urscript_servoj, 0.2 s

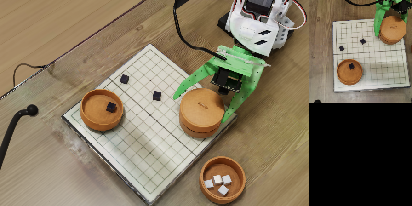R joints -26 -70 91 17 -88, 168 73 57, 71 34 -62, -43 90 0, 60. Camera 396 202 567, -30 -34 -89, -75 66 0
servoj([-0.4545, -1.2178, 1.5833, 0.3053, -1.5295])
rq_move(119)

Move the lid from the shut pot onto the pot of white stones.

servoj([-0.4540, -1.2616, 1.5565, 0.3796, -1.5229])
rq_move(131)
